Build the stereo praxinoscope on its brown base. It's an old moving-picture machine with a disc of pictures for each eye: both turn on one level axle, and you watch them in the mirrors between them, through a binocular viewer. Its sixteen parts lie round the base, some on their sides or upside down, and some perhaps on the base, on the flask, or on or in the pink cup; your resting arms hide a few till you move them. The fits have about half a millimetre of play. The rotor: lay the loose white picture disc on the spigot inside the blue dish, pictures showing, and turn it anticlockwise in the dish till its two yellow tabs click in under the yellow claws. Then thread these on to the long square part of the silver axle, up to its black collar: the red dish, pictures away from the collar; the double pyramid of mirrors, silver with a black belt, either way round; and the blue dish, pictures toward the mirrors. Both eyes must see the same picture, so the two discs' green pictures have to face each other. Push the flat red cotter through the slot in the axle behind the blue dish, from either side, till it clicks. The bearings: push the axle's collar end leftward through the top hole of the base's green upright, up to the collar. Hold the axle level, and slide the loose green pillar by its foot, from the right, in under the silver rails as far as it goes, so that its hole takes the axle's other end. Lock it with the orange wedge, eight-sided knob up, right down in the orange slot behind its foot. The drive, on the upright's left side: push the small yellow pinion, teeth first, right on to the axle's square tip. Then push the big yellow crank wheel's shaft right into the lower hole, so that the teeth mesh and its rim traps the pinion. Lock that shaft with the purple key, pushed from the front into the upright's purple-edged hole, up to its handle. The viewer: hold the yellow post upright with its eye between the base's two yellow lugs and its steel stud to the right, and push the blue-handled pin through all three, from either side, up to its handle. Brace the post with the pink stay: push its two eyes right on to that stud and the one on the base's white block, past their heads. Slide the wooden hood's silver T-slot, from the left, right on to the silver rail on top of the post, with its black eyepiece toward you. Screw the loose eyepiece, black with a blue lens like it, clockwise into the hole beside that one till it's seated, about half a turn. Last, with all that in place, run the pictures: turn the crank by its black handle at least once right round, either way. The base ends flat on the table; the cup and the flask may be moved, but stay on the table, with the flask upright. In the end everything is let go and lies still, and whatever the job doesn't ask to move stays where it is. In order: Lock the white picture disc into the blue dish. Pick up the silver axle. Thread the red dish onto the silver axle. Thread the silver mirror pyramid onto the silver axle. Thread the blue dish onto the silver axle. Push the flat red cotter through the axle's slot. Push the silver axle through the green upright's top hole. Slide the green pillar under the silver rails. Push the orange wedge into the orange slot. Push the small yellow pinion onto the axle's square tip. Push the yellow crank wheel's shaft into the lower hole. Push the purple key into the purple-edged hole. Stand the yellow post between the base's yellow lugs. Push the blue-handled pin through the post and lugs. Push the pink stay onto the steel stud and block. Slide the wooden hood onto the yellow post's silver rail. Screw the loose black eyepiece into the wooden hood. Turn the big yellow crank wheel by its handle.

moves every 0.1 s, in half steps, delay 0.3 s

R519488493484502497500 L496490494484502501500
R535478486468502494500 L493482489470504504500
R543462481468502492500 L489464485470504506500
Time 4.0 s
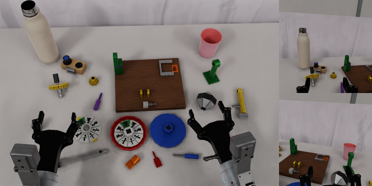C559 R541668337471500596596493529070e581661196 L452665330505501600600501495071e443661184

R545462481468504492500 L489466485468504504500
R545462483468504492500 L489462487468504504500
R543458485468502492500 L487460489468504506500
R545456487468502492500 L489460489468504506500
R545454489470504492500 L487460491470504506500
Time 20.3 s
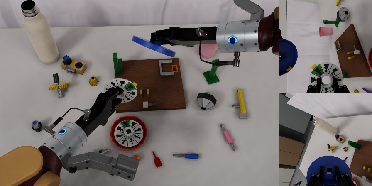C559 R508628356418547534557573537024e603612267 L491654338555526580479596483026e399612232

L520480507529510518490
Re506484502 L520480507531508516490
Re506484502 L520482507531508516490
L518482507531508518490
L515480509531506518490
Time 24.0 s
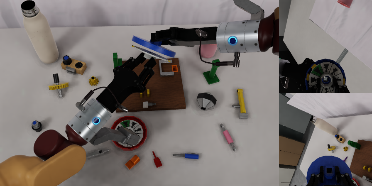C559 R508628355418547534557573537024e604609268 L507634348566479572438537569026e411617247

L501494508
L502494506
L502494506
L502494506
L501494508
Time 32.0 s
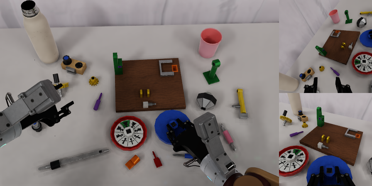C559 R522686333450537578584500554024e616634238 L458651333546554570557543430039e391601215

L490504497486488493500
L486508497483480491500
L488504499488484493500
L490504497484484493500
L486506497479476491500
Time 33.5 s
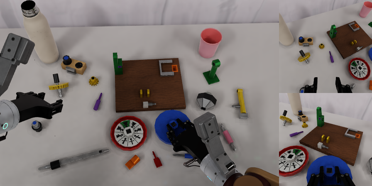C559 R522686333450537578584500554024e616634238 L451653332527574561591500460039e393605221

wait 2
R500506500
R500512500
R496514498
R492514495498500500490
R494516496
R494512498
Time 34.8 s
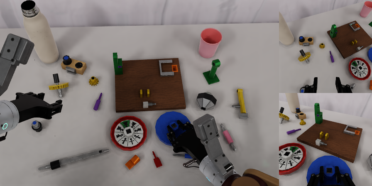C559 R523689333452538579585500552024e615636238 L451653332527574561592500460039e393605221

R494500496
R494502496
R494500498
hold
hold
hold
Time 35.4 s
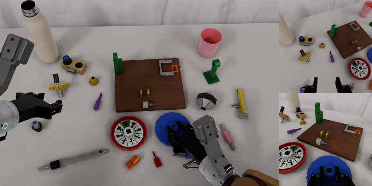C559 R522690333451538579585500553024e615636238 L451653332527574561592500460039e393605221

R500500500500500500519
R500500500500500500519
R500500500500500500516
hold
hold
hold
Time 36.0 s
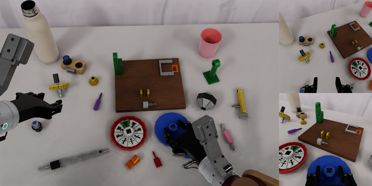C559 R522690333451538579585500553041e615636238 L451653332527574561592500460039e393605222

hold
R502490494 L498506496493508512500
R507478488 L499512492487516521500
R515474487 L501516488486520523500
R517472487 L497522482486520523500
R499458484500506500500 L498528478487518519500
R483444483500512500500 L498530478489516517500
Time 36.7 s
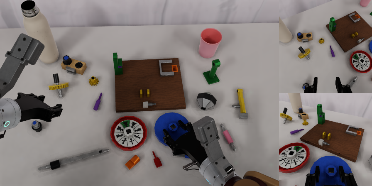C559 R523686330451538578585500553042e616635237 L450656330523582553587508451039e394605225

R475444482500510502500 L497528480489514513500e501478512
R457468485500508502500 L500528478489514511500e501474512
R439488488502510502500 L492530477489516515500
R431496485500508502500 L494532476489514513500
R435514486498508502500 L498532476489514513500
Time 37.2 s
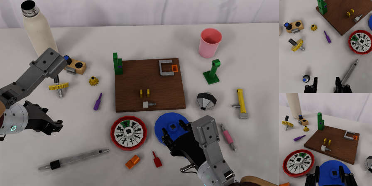C559 R519676327458538582589499546042e615635237 L450664324517590541577514437039e396603229

R436524492500510500500e430552503 L496536472487516513500
R439530490498508500500e430550499 L498534474487516511500
R448542492498510502500 L496534476489516511500
R458552497500512500500 L498532476489516511500e507474517
R462556493498512500500 L496530476487514511500e507474519
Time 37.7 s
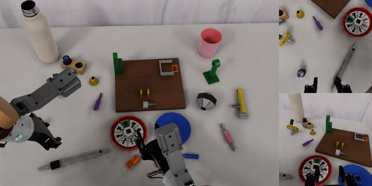C559 R502679324464538585592500539042e601646240 L448673317511595529565515425039e397600232

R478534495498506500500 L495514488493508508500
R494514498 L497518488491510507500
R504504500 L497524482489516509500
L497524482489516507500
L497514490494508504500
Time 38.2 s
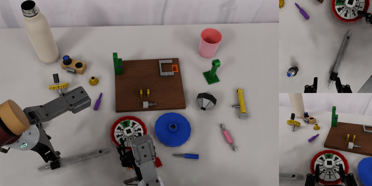C559 R494687323469538587594500533042e589652240 L447680312506598519554513417039e398596235

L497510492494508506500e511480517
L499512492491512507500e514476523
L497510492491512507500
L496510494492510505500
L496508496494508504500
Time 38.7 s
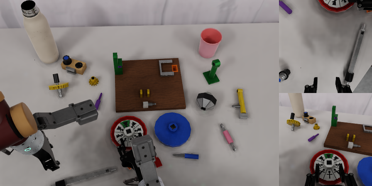C559 R495687323470538587594500533042e589652240 L447685308502599510544508411039e400593239

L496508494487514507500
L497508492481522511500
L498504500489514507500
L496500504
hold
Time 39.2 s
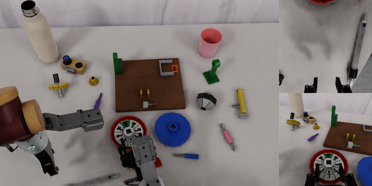C559 R495688323470538587594500533042e589652240 L447687305497600499531500405039e404590244

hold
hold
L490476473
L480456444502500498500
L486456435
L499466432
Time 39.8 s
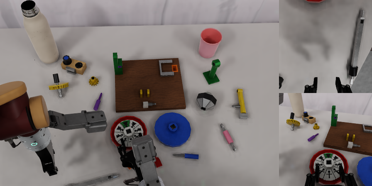C559 R495688323470538587594500533042e589652240 L446686304496600498530499405039e404588244

L504476448
L519498455500500498500
L531514458
L531516462500500498500
L523518488
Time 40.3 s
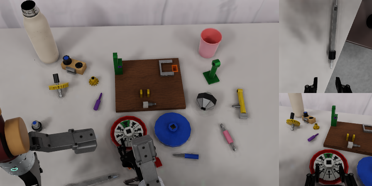C559 R495688323470538587594500533042e589652240 L445679290497600499531500405039e397586233

L518520505
L515518511
L511516511
L507512509e509492515
L506510506e509488513
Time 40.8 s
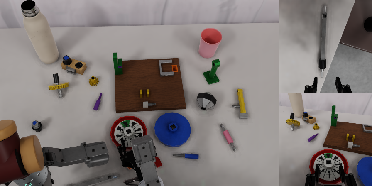C559 R495688323470538587594500533042e589652240 L451683287498600499531500405039e398588234

L503510508
L505510508
L508510507500500498500
L506506504
Le504492504
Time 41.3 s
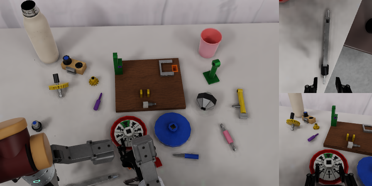C559 R495688323470538587594500533042e589652240 L452686289498600499531500405039e400588238

Le504490504
hold
hold
hold
hold
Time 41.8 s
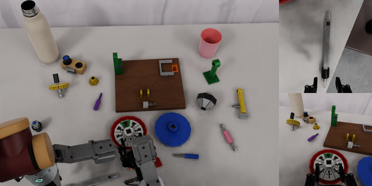C559 R495688323470538587594500533042e589652240 L453687289499600499531500405039e401588239

L500512502
L500522502
L500524498
L500514498
L500510498500502500500
L500512500e505490508
L500516500e507490511
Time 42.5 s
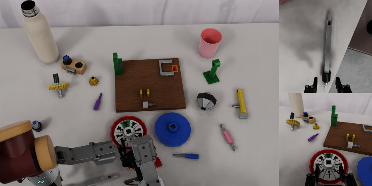C559 R495688323470538587594500533042e589652240 L453691289498600499531500405039e401589240

L496512502
L498512500
L498514498
L500508498500500500460
L500504498500500500460
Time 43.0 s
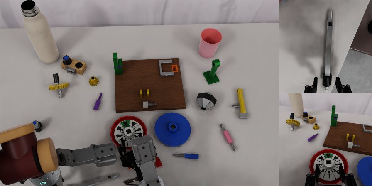C559 R495688323470538587594500533042e589652240 L453694290498600500530500405039e402588242

L500502498500500500474
L500500498500500500481
L500500498500500500481e504492504
L500500498500500500481e504492504
hold
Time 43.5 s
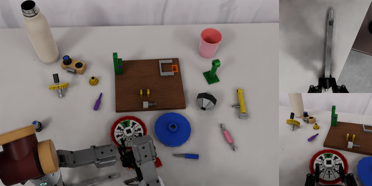C559 R495688323470538587594500533042e589652240 L453695290498600500530501405020e402589242

hold
hold
hold
L500490498
L500478500
L500472502
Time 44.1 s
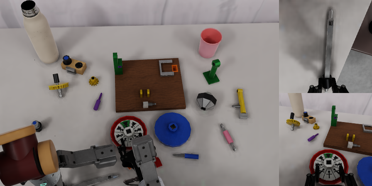C559 R495688323470538587594500533042e589652240 L453695289498600500530501405020e402588242

L498472504
L476462502
L454454501
L448450502
L446450500
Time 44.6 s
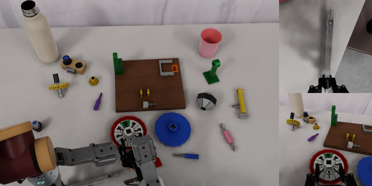C559 R495688323470538587594500533042e589652240 L451688289498600499529500404020e401584239

L446450498
L446452498
L450456499
L456464497e481520455
L464470500e484526463
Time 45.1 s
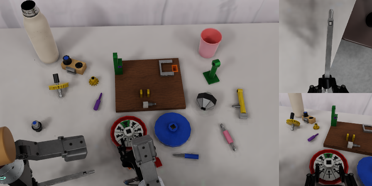C559 R495688323470538587594500533042e589652240 L437676287498600499529500404020e396580227

L476476500
L480480501
L482484501
L488492501
L500494502
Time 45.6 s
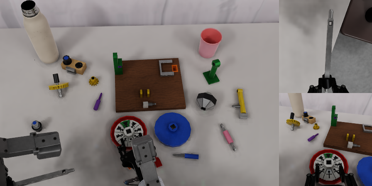C559 R495688323470538587594500533042e589652240 L429669286498600500530500404020e392582218

L508496499
L514496495
L514494497
L514494499
R500500502 L508494501
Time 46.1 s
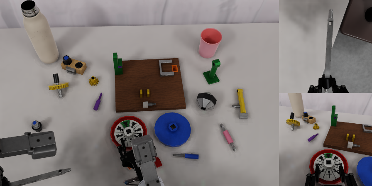C559 R495688323470538587594500533042e589652240 L429668285498600500530500405020e392583216

R500500502502502500500 L502496502
hold
R496500498
hold
hold
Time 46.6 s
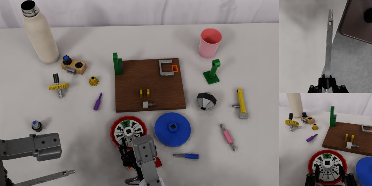C559 R495688324471537588595500532042e589652240 L431668285498600500530500405020e392583216

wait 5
R495504512
R493508522
R492504524
R497500518
R497500514
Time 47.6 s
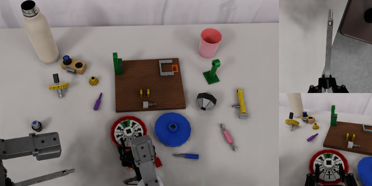C559 R494689325470537588595500532042e588652240 L431667285498600500530501405020e392583216

R497500516
R497500518
R497500516
R497500514
R497500516
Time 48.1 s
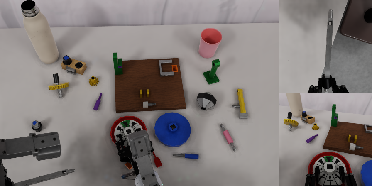C559 R493690328470537588595500532042e586652242 L431667285498600500530501405020e392583216

R499498512500500502460
R500496506500500502460
R500496504500500500472
R502496504500500500475
R502496504500500500475
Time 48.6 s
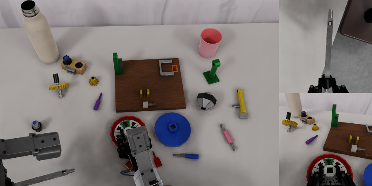C559 R492691330470537588595500532026e584652242 L431667285498600500530501405020e392583216

R500496504500500500475
R500496502
hold
hold
hold
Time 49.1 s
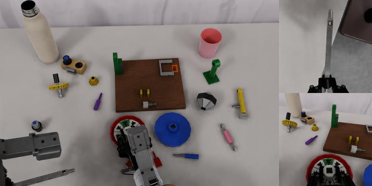C559 R492691330470538588595500532026e584652243 L431667285498600500530501405020e392583216

hold
R502490500
R502478500
R500472502
R500472502
R506470504503502512490 L521494521
R510468507506502522490 L539488545
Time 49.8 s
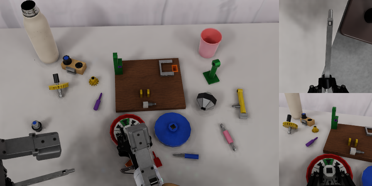C559 R492687330470538588595500532026e586652243 L431667285498600500530501405020e393582218

R512478503504502522490 L541488551
R520476507504502522490 L539490551504502500490
R525468512504502524490 L543488551508504497490
R531468514504502522490 L543488549508504497490
R535466516502500522490 L543490549512506495490
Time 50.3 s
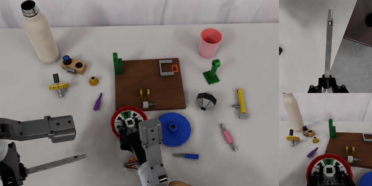C559 R494679332466528590594515531026e590651241 L439665295498600502530502405020e396578227

R541462521502500524490 L545488551515506493490
R543460523504500522490 L545490547513506493490
R544462525504500522490 L545488549514506495490
R548460527504498524490e530494478 L545488549514504495490
R550458527502498522490e528494478 L545488549512506495490
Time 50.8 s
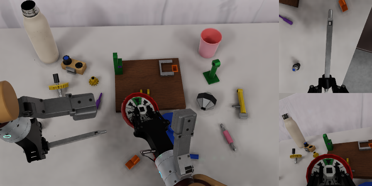C559 R503668337461517590588534532026e597649238 L450661309504599514526512404020e401577236

R552462528502500522490 L545490549512506495490
R552458530502498522490 L545490551514504495490
R552462530502498522490 L545490549512504495490
R552458532504498522490 L547488549513506493490
R552462530502496522490 L547488551515506493490
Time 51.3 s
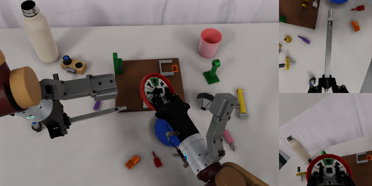C559 R515657345456505589578552535026e604647235 L461657322508596527523524406020e405578243

R554464532502498522490 L545490547514504495490
R550466531502496522490 L547490547514506495490
R546466529500494522490 L549488551514506495490
R548466529501496520490 L545490549514504495490
R540466529502496522490 L545490549512504495490
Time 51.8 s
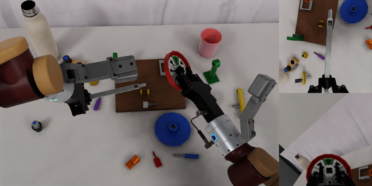C559 R526647352452493588564565540026e609644234 L471654335514591538521535409020e409580249

R536470527502494522490 L547490549510504497490
R530474526502494522490 L545488549510504497490
R523478522503494520490 L543490547504502498490
R515484515501492520490 L537490545
R511488513501494516490 L533490538
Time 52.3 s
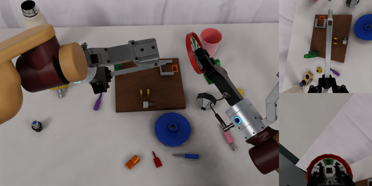C559 R537637359450481584545578544026e609643235 L484650349519585549519546413020e418581257

R509490513501496512490 L526494530
R504494506499496508490 L517498517
R496496506501492518490e476516504 L508500507
R488496505502486530490e461522511 L504502500
R486506505499492520490 L504504498
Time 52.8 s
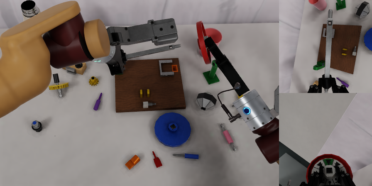C559 R539634362448474581532582547026e607644236 L491648358519585549519546413020e426581263

R486508503 L504504498
R484504501 L504502498
R482506499 L504502498
R482506499
R482506499
